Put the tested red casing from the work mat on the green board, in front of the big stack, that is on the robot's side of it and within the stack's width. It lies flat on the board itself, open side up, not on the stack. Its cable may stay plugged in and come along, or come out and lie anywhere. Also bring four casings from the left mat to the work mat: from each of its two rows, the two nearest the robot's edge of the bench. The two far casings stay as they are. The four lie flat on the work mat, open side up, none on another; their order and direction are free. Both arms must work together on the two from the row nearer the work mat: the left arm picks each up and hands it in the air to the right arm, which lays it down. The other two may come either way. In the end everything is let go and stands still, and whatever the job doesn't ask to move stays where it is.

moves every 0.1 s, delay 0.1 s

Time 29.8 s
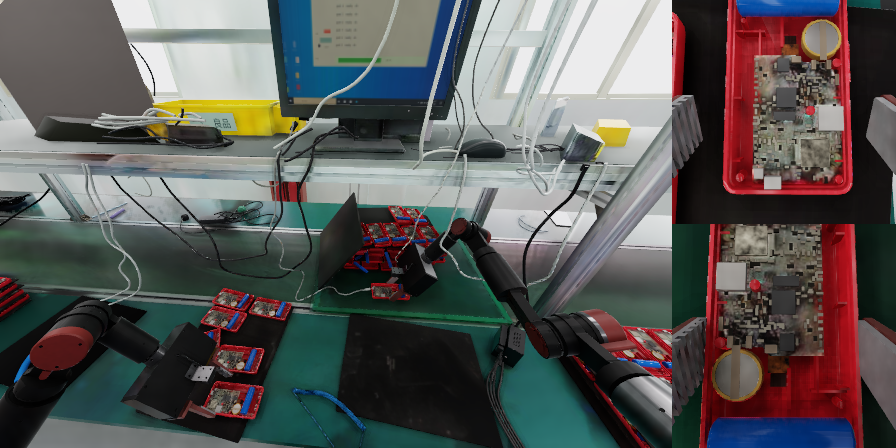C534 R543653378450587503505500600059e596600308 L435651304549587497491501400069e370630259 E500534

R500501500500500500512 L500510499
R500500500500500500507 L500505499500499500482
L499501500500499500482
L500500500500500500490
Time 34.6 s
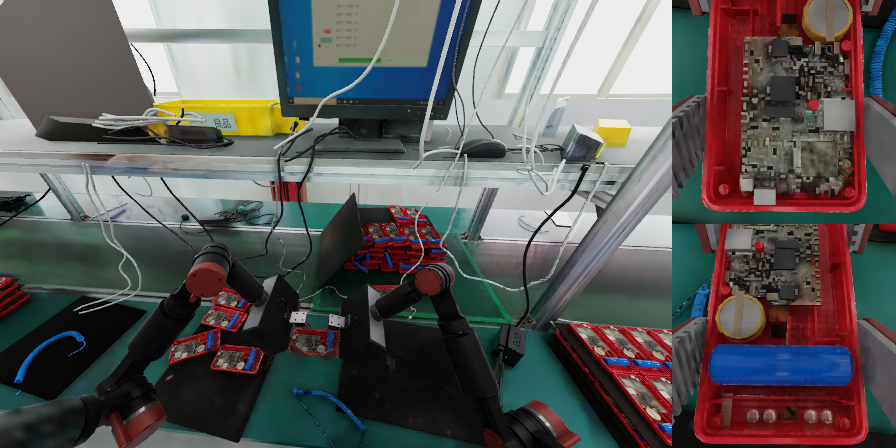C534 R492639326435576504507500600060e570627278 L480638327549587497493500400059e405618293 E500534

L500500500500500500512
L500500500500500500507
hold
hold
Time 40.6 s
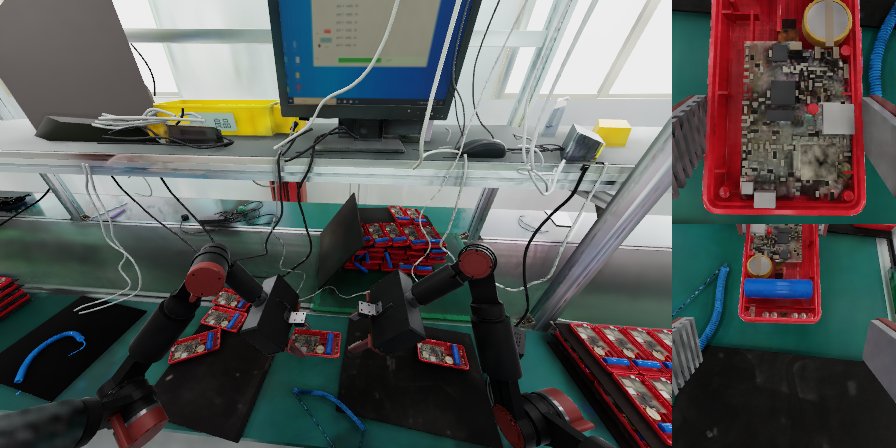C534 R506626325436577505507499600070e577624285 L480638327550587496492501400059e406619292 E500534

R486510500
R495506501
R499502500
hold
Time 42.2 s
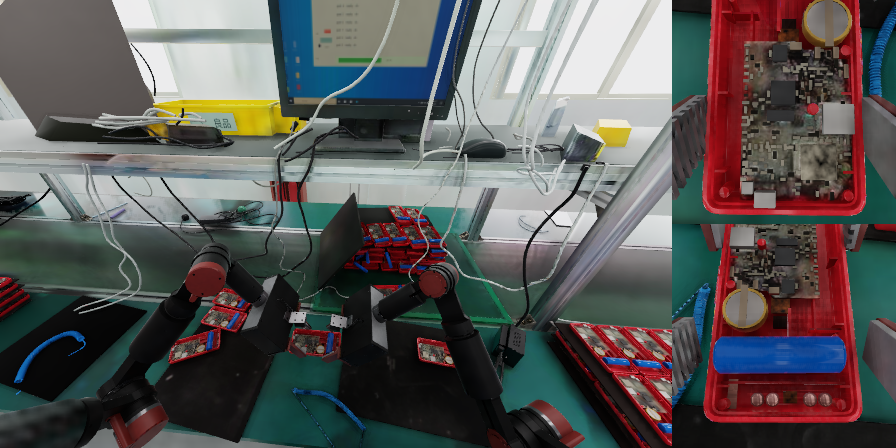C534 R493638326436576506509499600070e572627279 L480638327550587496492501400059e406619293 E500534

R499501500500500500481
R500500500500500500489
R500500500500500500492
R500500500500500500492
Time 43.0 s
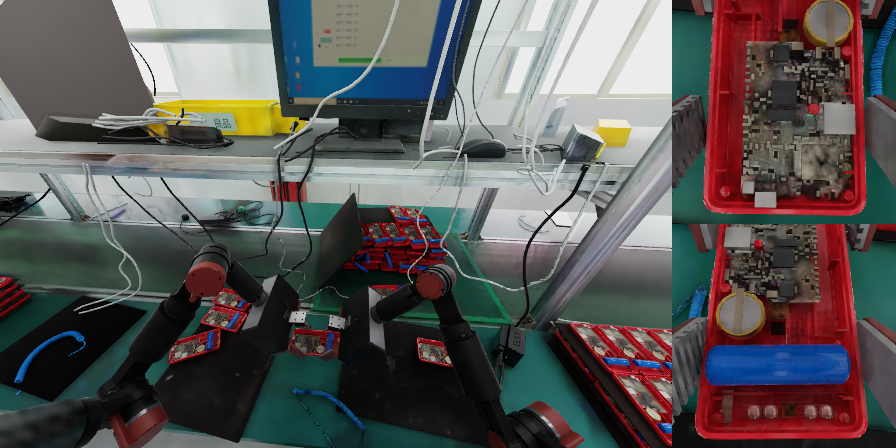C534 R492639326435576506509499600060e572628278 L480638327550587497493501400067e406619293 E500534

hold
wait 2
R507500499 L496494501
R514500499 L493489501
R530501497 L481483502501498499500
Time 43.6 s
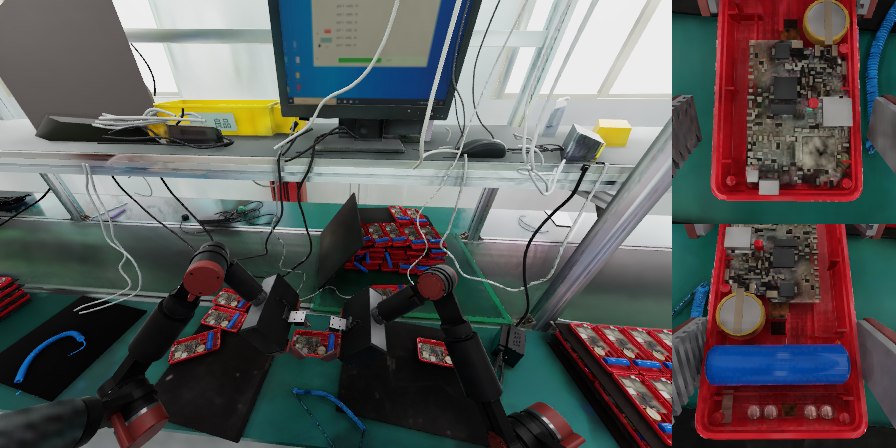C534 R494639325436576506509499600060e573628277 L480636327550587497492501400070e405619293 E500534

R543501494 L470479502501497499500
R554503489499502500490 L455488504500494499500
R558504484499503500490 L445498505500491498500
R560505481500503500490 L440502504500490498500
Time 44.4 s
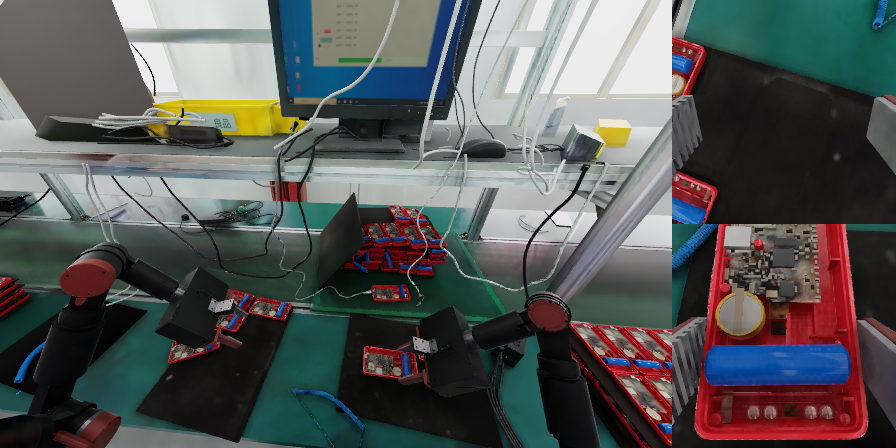C534 R539641314436576510514499599060e600637263 L439631330555583510514502401070e380622281 E500534

R560506481500504500490 L441510504500490498500
R554513484 L441511504500490497500
R546518488 L441512504500490497500
R531515494e524496475 L455517503500492498500
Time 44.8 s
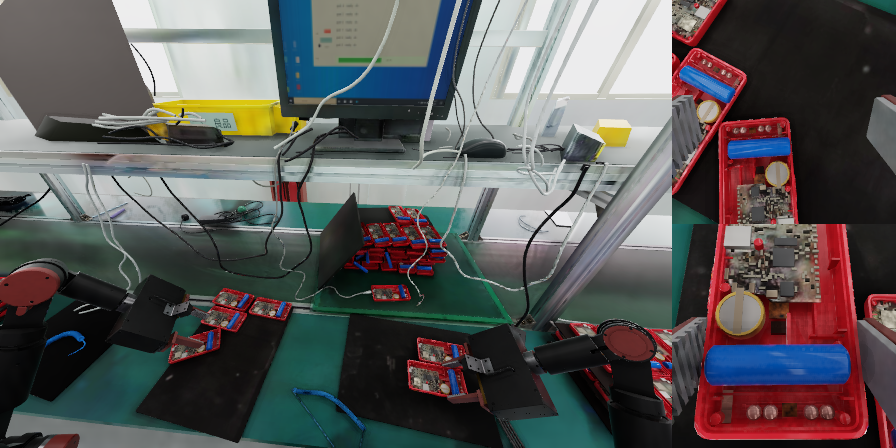C534 R563645307436576513518499598060e615638250 L413634332556581518528502404070e369624269 E500534

R517512497e515497484 L466522503500494499500
R507506499 L482521501499497500500e494503483
R502502500 L495517499e497503488
L500508499
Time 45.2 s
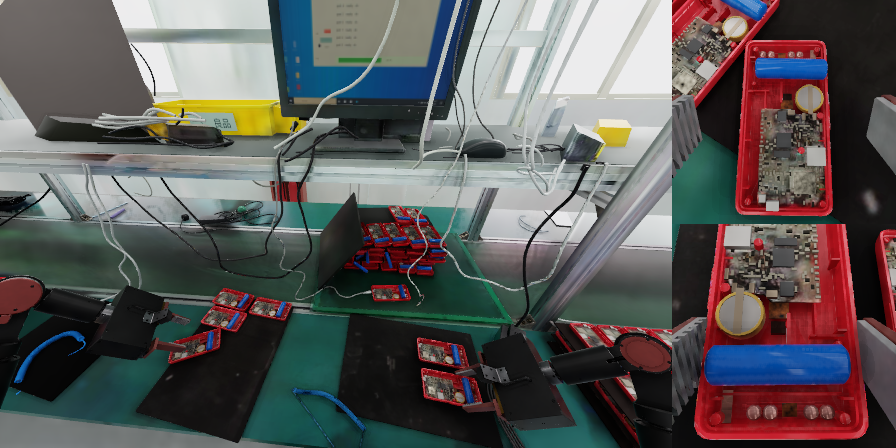C534 R569649306437576512518499598060e620637244 L401642333556580522535501407070e365625261 E500534

L500502500
hold
hold
R500503499 L499507500
R500507499500501500490 L498514501
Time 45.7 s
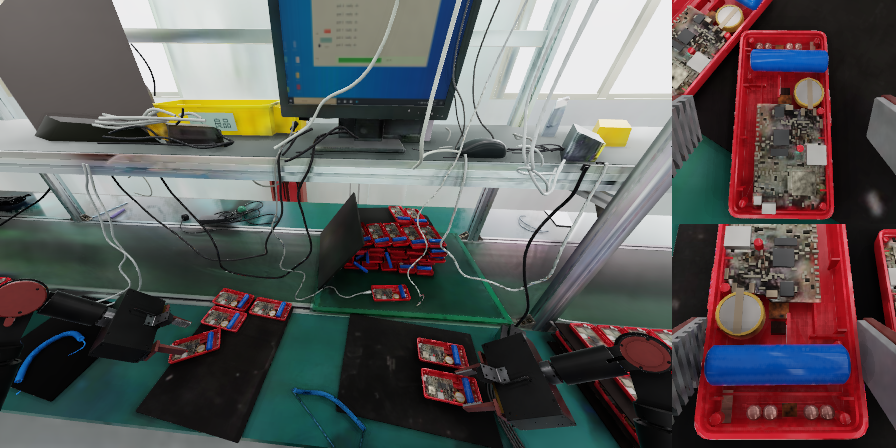C534 R569650306436576512518499598060e620637243 L401644332555580522535501406070e365625260 E500534

R500511499 L499519500500500499500
R501514499 L500522500
R501511500 L500518500
R500507500 L500513500
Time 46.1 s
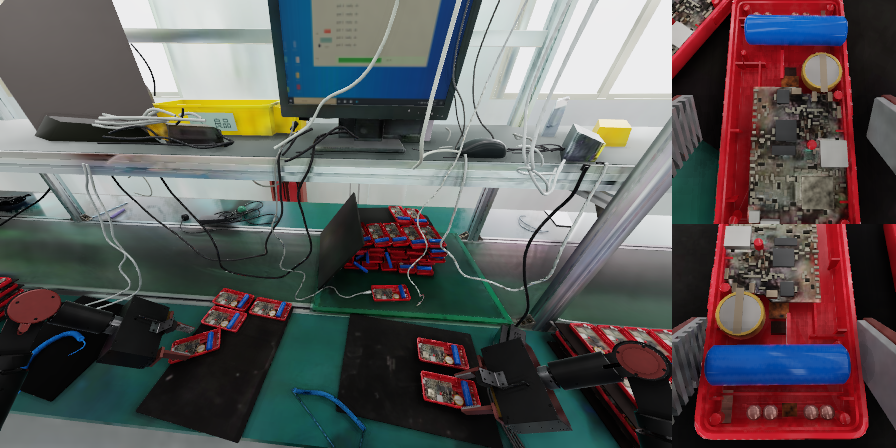C534 R570654306437576513519499598060e620637240 L401652333556580522535501406070e366627257 E500534

R500504500499500500514 L500507500500500500481
R500501500499500500512 L500502499500500500481
R500500500500500500507 L500500499500500500490
L500500500500500500492
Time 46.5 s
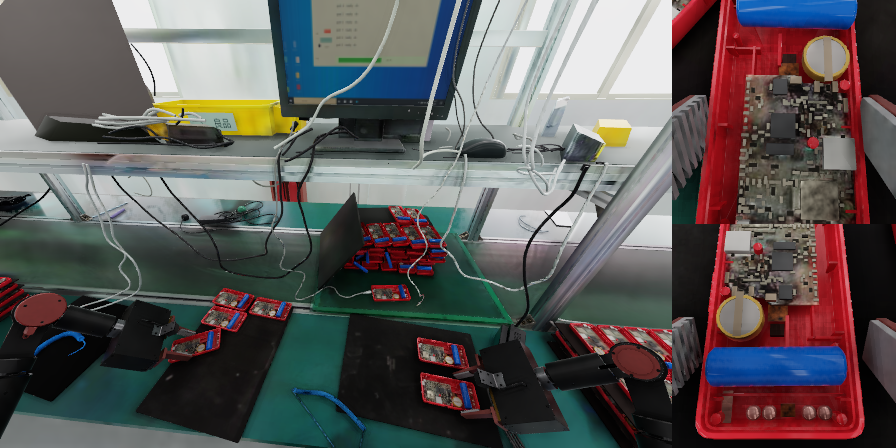C534 R570655306437576513519499598070e620637239 L401654333556580522535501406060e367628255 E500534

L500500500500500500492
L500500500500500500492
R500494500 L500494500
R500489500 L500487500
R502476499 L504473500
R505464498 L507460500500501500490
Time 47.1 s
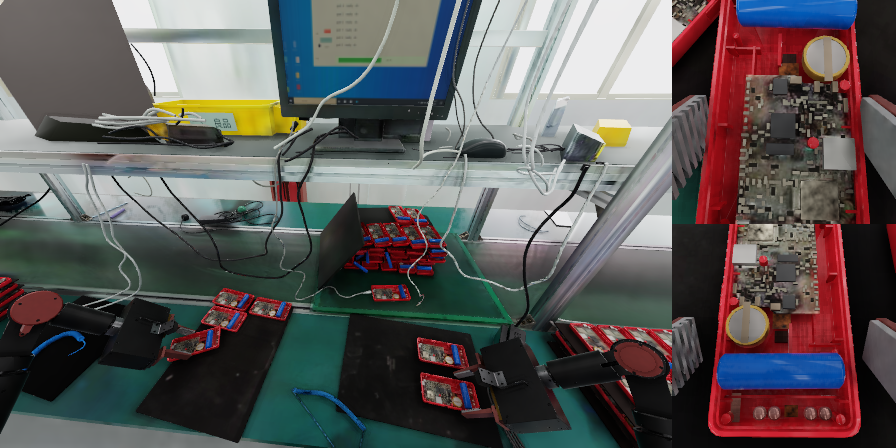C534 R569652306436576512519500598070e621637242 L401651332556580522535501406060e367627257 E500534

R518460494 L529471499500505500490
R531460489 L550486498501507500490
R533466489 L559493496501507500490
R531472490 L561497496501508500490
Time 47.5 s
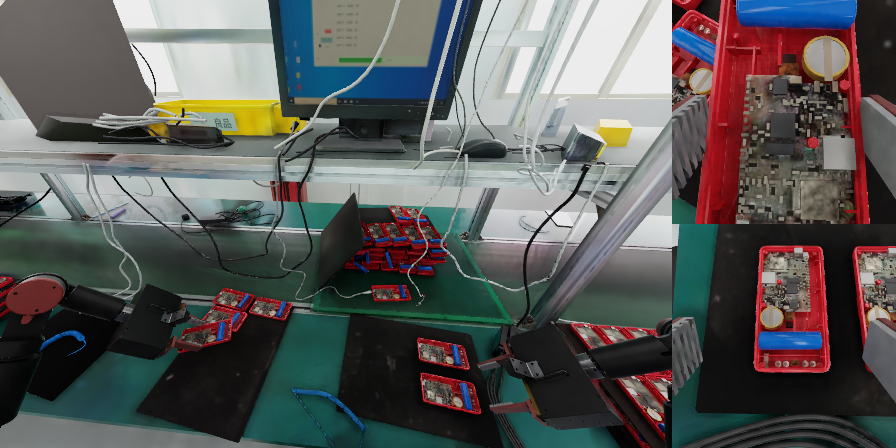C534 R578636302436576512519500598070e626633251 L416641332557580518529501404059e370626265 E500534

R521481493 L561498496500508500490
R513489496 L561498497500507500490
R506496498e512494496 L559498498501507500490
R502499499e510496494 L561498498500508499490e529499520
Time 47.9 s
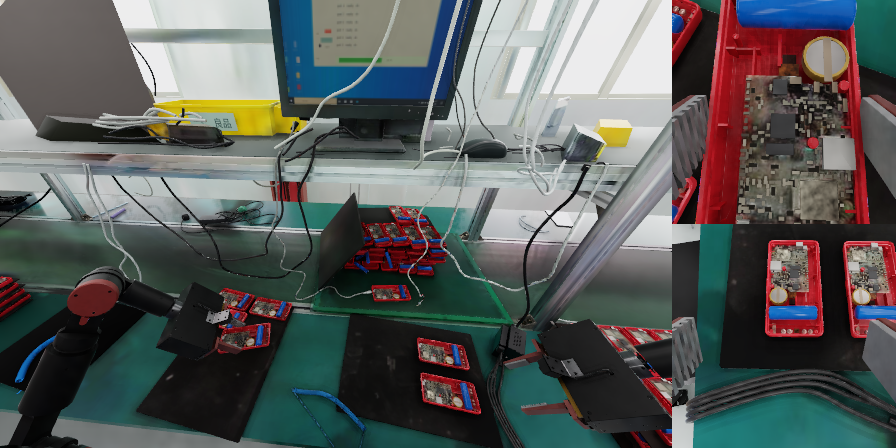C534 R586628300437576512519499598070e632630254 L442640330558580512518501402059e381628273 E500534

L561499500500508499490e530496521
L560499501501508500490
L560500503501508500490
L559501504500507500490
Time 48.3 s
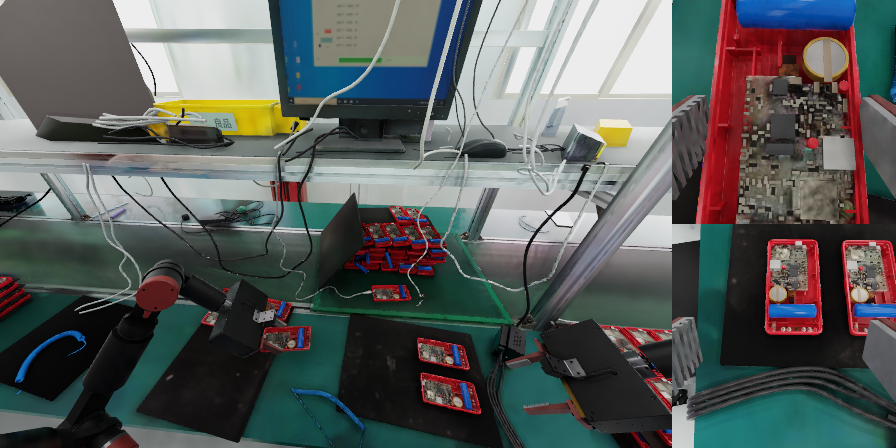C534 R587628300437576512519499598070e634629253 L468641331560580505506501400059e395626282 E500534

L559500505500507500490
L559501506500508500490
L561500508500508500490
Re505498497 L561501508500508500490
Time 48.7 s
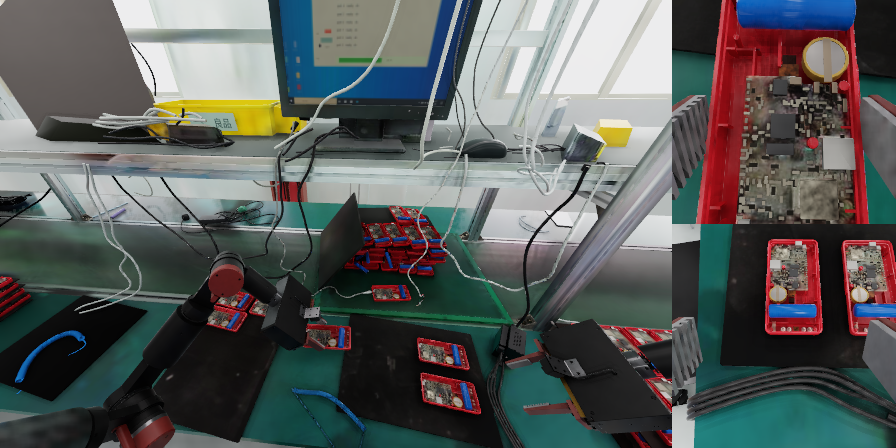C534 R587628300437576512519500598070e634629253 L493642333560580497495500400059e412621290 E500534

Re505497497 L559502507500508499490
L561501507501508499490
L552508506500505500490
L545513503500504500490
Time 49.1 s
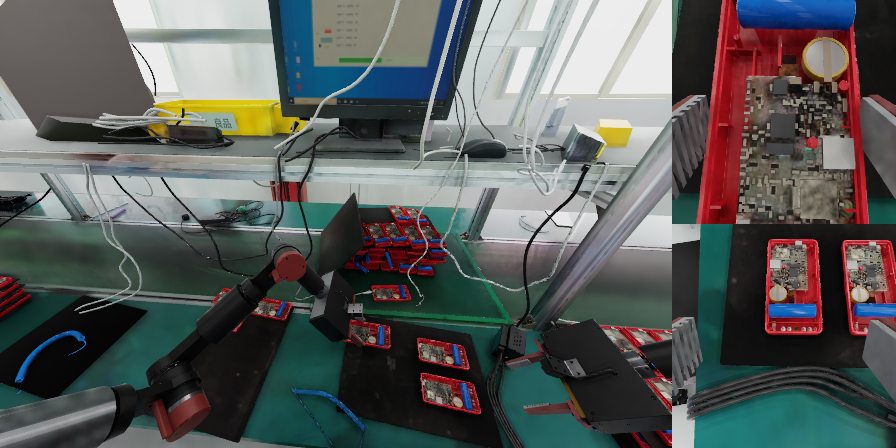C534 R587628300437576513519499598070e635628252 L519644337560580491484501401059e428611296 E500534

L528514501
L516509500
L506506500
L502501500
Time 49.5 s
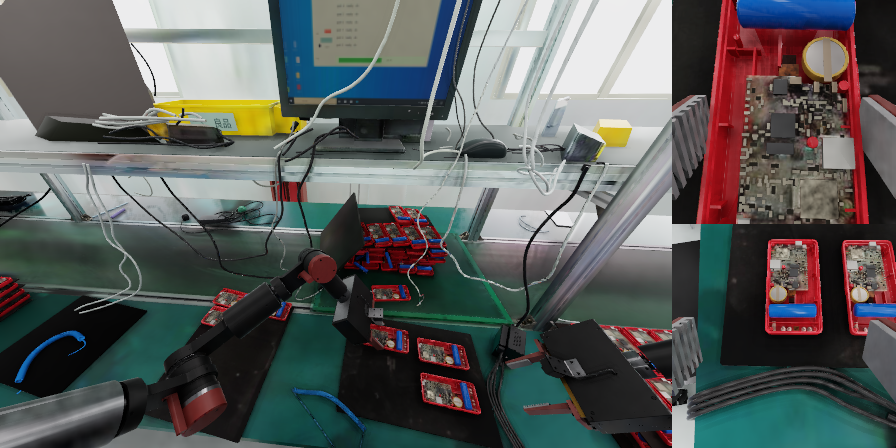C534 R587628300437576513519499598070e635628252 L529649337559580489481500402059e437606297 E500534

hold
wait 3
L501506500
L501513499
L501514499
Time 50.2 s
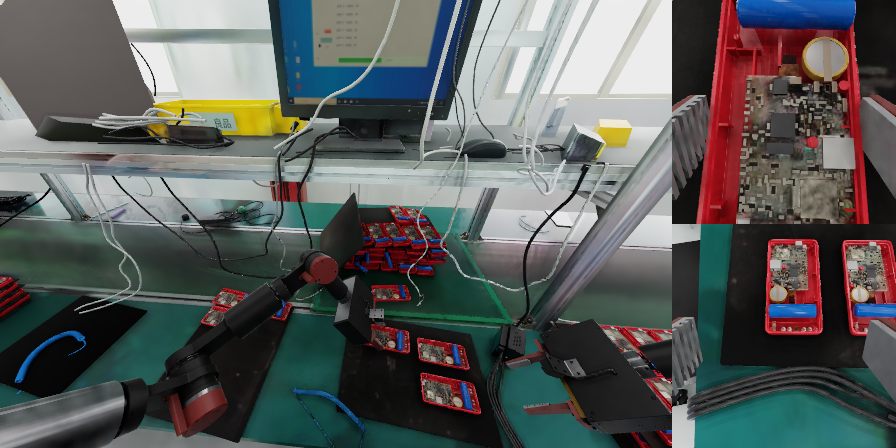C534 R587628300437576513519499598070e635628252 L530650338559580489481501402059e437606297 E500534

L501512499
L500506500500500500514
L500501500500500500511
L500500500500500500506
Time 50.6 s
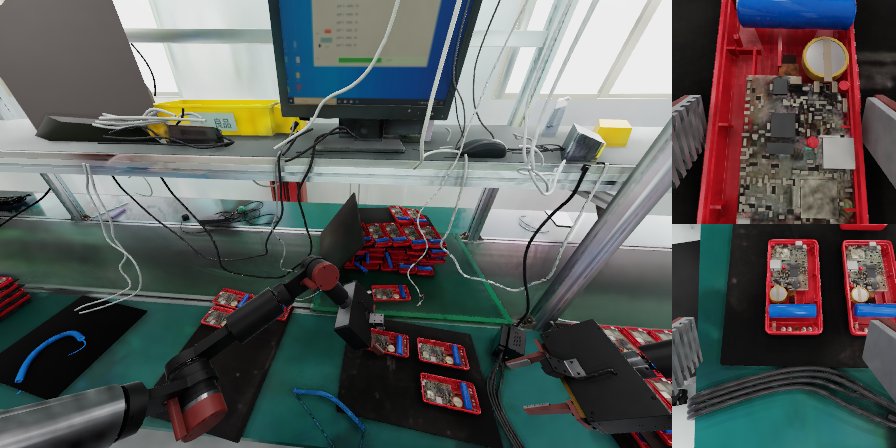C534 R587628300437576513519499598070e635628252 L530654337559580489481501402066e437607296 E500534

hold
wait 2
L500493500
L500486500
L496471500
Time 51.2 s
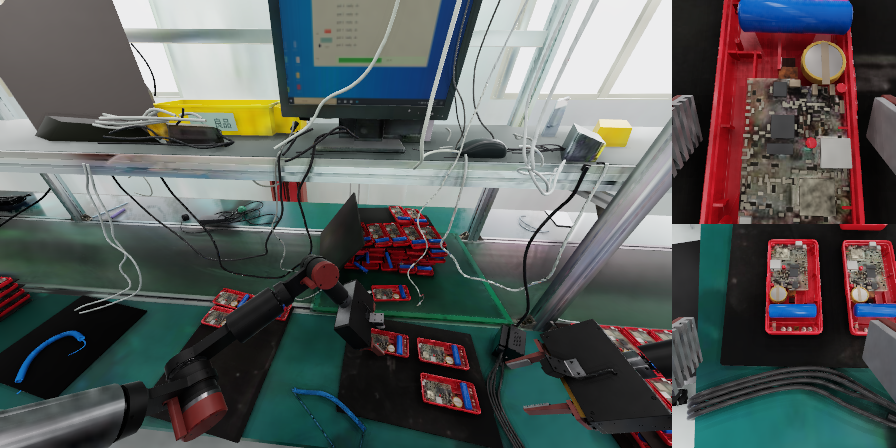C534 R587628300437576513519499598070e635628252 L530653337559580489481501402069e437607296 E500534

L492459499
L470469496
L448484493e461519502
L437497492500501501500e453523499
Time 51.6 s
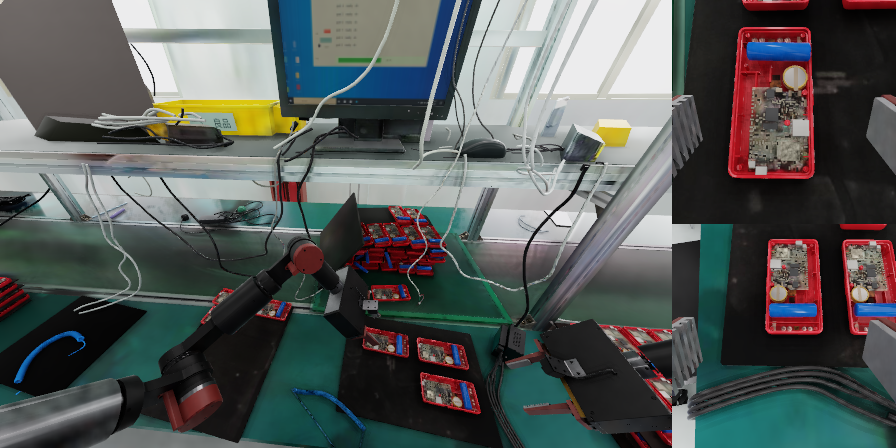C534 R587628300437576513519499598070e635628252 L522639336560579489480502402069e431607298 E500534

L437499492
L438501494
L437500494
L437500498
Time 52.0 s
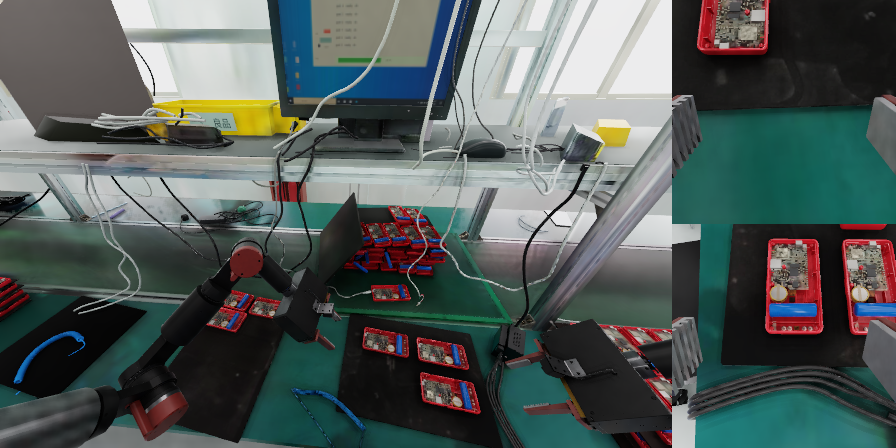C534 R587628300437576513519499598070e635628252 L495638332559580489480502402069e412615296 E500534

L437500502
L438500508500501500500
L439500512
L440500515
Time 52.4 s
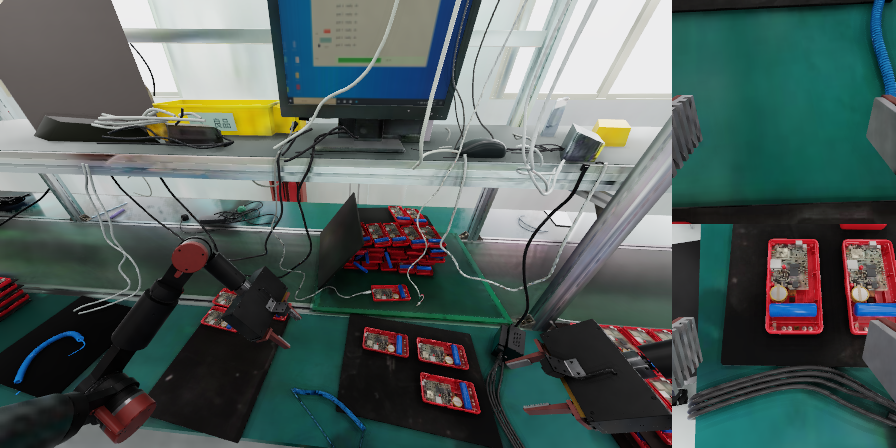C534 R587628300437576512519499598070e635628252 L469637333559580488478502402069e395617293 E500534

L440500519
L441499523
L442499526499500501500
L444499526
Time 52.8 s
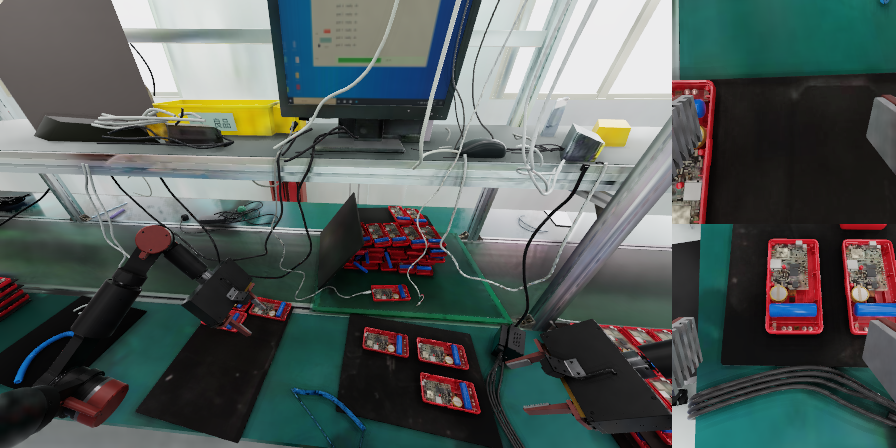C534 R587628300437576512519499598070e635628252 L443637342559580488478501402069e381612293 E500534

L444499527
L454506522500501500500
L463513518
L480514510
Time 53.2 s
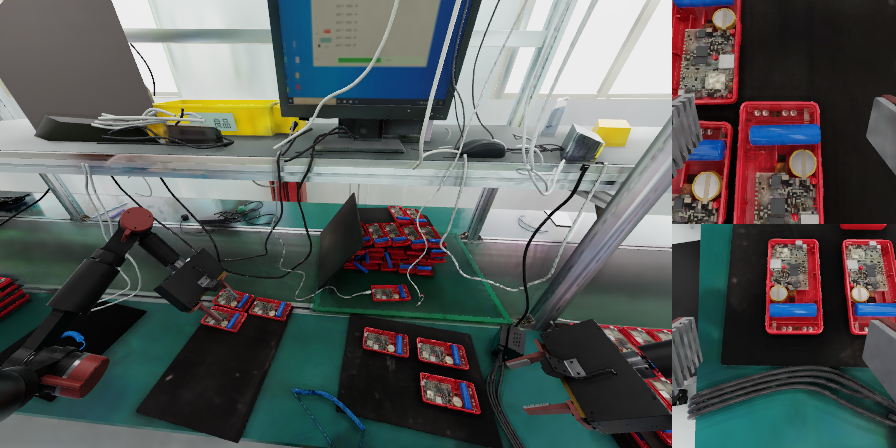C534 R587628300437576512519499598070e635628252 L421639352558580486477501403069e373603296 E500534

L495514502
L500508500
L500503500
hold
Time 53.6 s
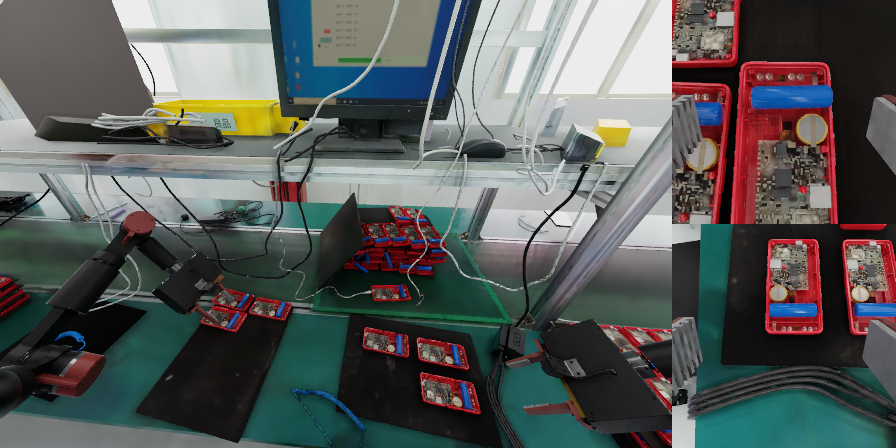C534 R587628300437576512519499598070e635628252 L418644353558580487477500403069e372602296 E500534

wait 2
L501501499501500503500
L502502499502500505500
L505505498503500512500
L506508497505500518500
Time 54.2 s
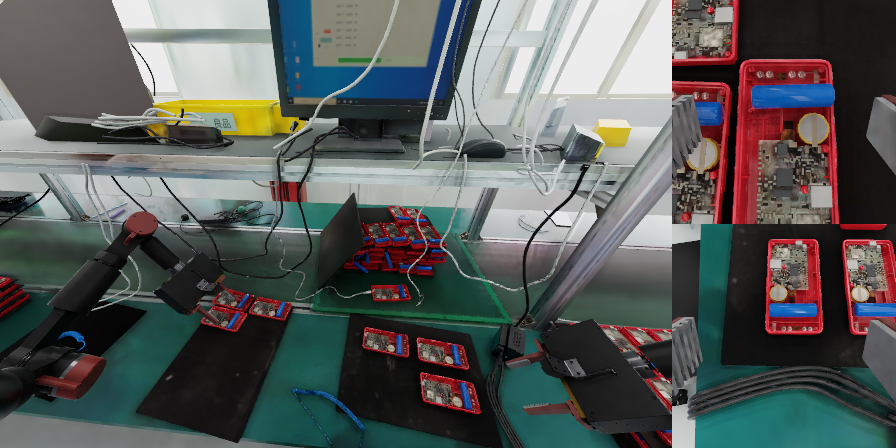C534 R587628300437576512519499598070e635628252 L418644353553584488477501403069e373603296 E500534

L508509496506500521491
L509510495506500523491
L508509497504501518494
L505510498503501512500
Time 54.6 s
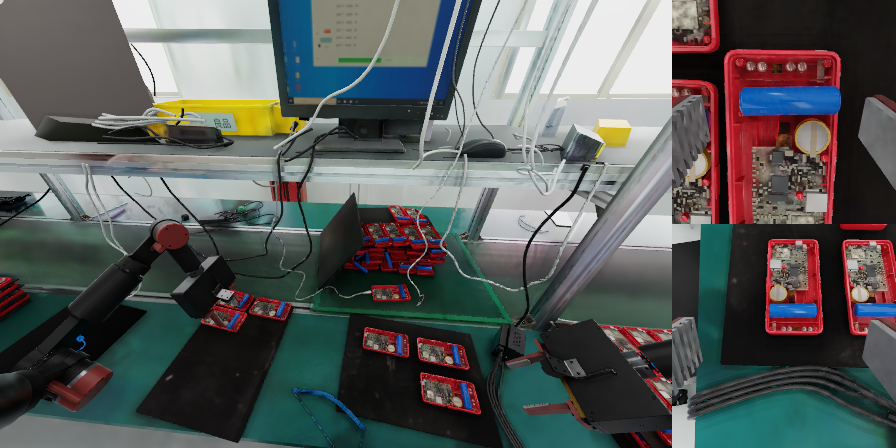C534 R587628300437576512519499598070e635628252 L422649352525597495477501403062e377605297 E500534

L502510499502500506500
L501510499
L500506500500500500484
L500502500500500500484
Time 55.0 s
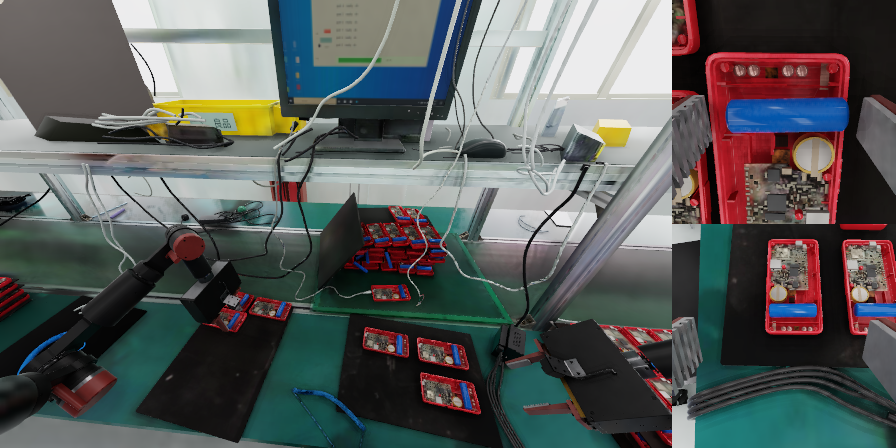C534 R587628300437576512519499598070e635628252 L423652351517599497477501403057e379606297 E500534

L500500500500500500492
hold
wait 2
L499500496500500500506
L498500492
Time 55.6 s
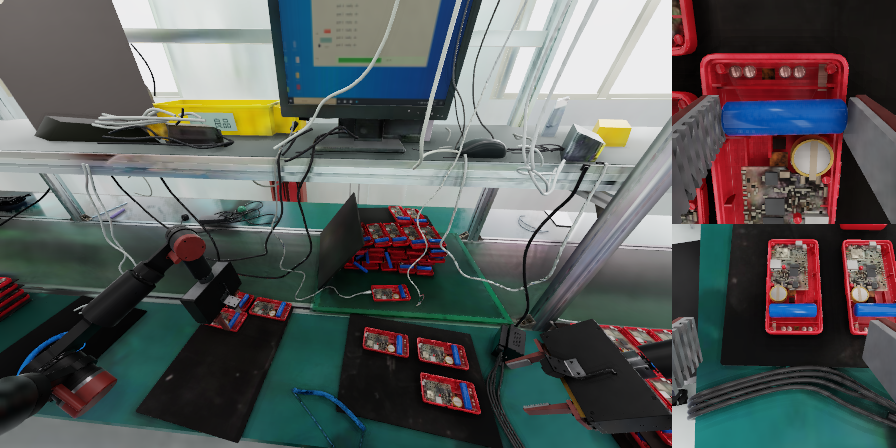C534 R587628300437576512519499598070e635628252 L423652351517599497477501403050e379607297 E500534

L497500490
L497500490
L498500494
hold
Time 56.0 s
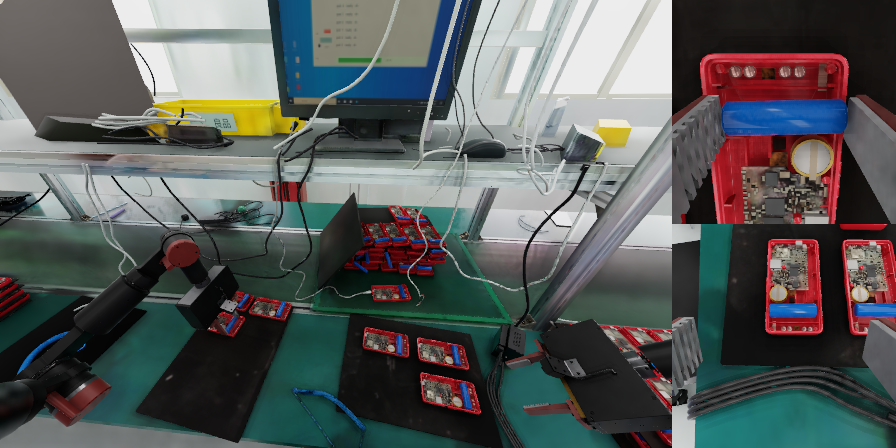C534 R587628300437576512519499598070e635628252 L422652347517599497476502403050e377608295 E500534

L500500500500500500514
L500500500500500500508
hold
hold
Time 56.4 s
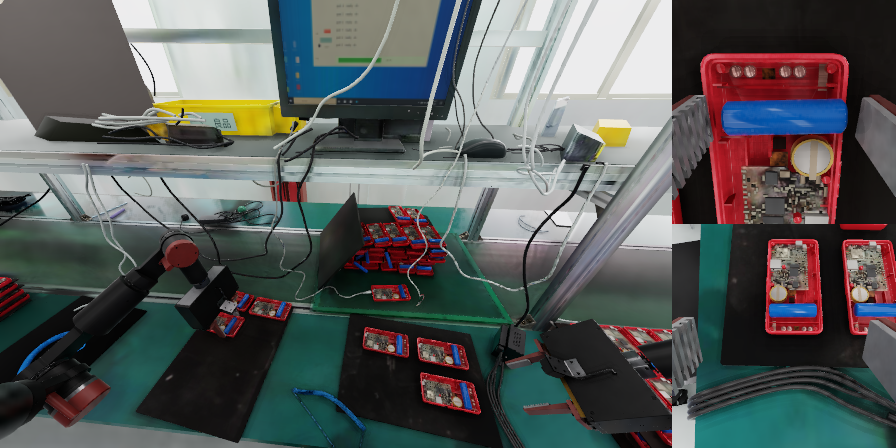C534 R587628300437576512519499598070e635628252 L422652347517599497476501403059e377608295 E500534

hold
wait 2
L500495500
L500490500
L495490503498500493500
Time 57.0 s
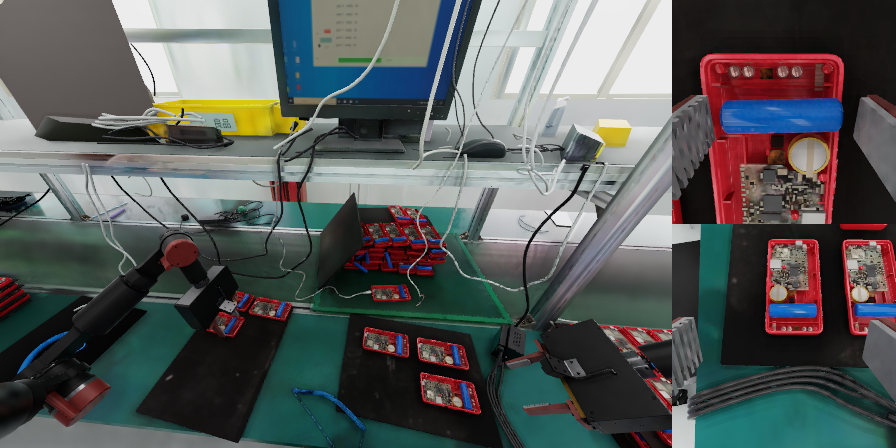C534 R587628300437576512519499598070e635628252 L422651347517599497476501403058e377608295 E500534

L489490506497500487500
L483492508495499482507
L482495508494500478507
L483496508495500480507
